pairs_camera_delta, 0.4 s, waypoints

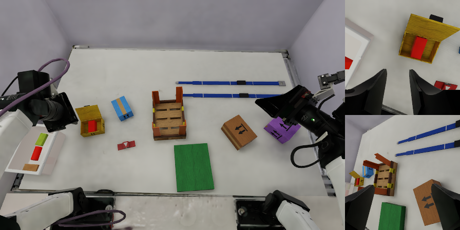R 298 -33 565, -45 -62 65, 74 14 65, 91. L -364 26 634, -23 5 97, 88 -41 23, 34. Camera 706, -1 -45 -89

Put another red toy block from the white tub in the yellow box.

R: position x=-1 y=+1 z=+1 rotation rx=+0.0 ry=+0.0 rz=+0.3 grip=+1 | L: position x=-76 y=+57 z=-41 rotation rx=-6.9 ry=-16.6 rz=-36.5 grip=+6
